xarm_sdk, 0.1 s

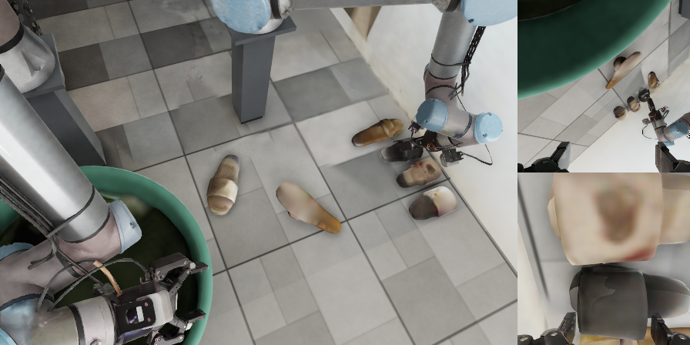R -342 -730 50, 42 -2 -91, 6 100 1, 79. L -571 53 353, 2 -83 -55, 74 -36 57, 87. Camera -667 33 1003, 38 -23 -90, -38 -92 7
right.set_servo_cartesian([-341.8, -730.3, 49.5, 179.6, 24.5, 176.7])
right.set_gripper_position(762)
left.set_servo_cartesian([-571.4, 53.4, 352.7, 134.0, 37.5, 31.9])
left.set_gripper_position(844)

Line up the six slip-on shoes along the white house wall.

right.set_servo_cartesian([-358.0, -721.8, 86.5, 180.1, 24.5, 177.5])
right.set_gripper_position(763)
left.set_gripper_position(850)
